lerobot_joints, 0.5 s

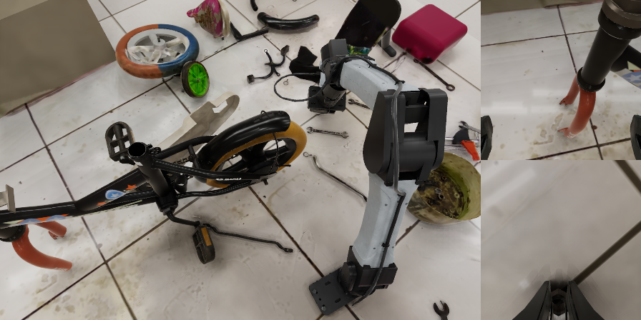R joints -23 128 97 -46 2 9, 438 -417 15, 20 -13 -97, -54 -84 0, 13. L joints 52 69 76 -52 41 34, 276 389 304, 84 0 -54, 0 -100 0, 98. Camera 112 17 702, 37 -19 -91, -45 -89 0
{"right_j1.pos": -23.1, "right_j2.pos": 127.8, "right_j3.pos": 97.4, "right_j4.pos": -46.1, "right_j5.pos": 2.4, "right_j6.pos": 9.1, "right_grip.pos": 13, "left_j1.pos": 51.6, "left_j2.pos": 69.3, "left_j3.pos": 75.8, "left_j4.pos": -52.5, "left_j5.pos": 41.2, "left_j6.pos": 34.0, "left_grip.pos": 100}

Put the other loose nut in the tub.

{"right_j1.pos": -23.7, "right_j2.pos": 126.0, "right_j3.pos": 100.6, "right_j4.pos": -50.9, "right_j5.pos": 2.5, "right_j6.pos": 8.5, "right_grip.pos": 0, "left_j1.pos": 51.6, "left_j2.pos": 69.3, "left_j3.pos": 75.8, "left_j4.pos": -52.5, "left_j5.pos": 41.2, "left_j6.pos": 34.0, "left_grip.pos": 100}
